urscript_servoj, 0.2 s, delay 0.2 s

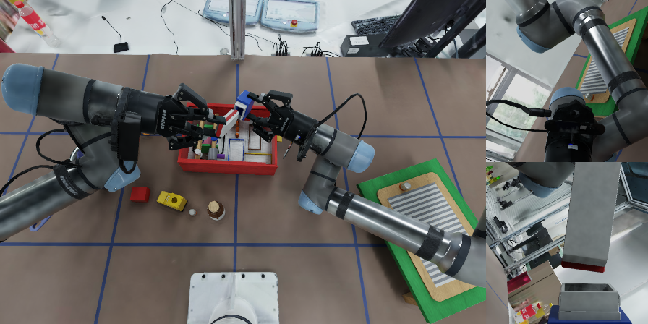R joints 34 -54 68 30 87 -39, 532 -41 297, 43 90 9, 41 -28 87, 50. L joints -43 -123 -96 -173 -128 40, 421 26 380, 0 -93 -37, -50 32 -81, 28. Camera 188 -20 788, 36 -1 -93, 0 -100 1
servoj([0.5849, -0.9467, 1.1851, 0.5186, 1.5200, -0.6874]) # right
rq_move(109) # right
servoj([-0.7558, -2.1410, -1.6818, -3.0176, -2.2317, 0.6987]) # left
rq_move(173) # left

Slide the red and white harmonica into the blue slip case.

rq_move(225) # right
servoj([-0.7643, -2.1657, -1.6380, -3.0433, -2.2406, 0.6968]) # left
rq_move(255) # left
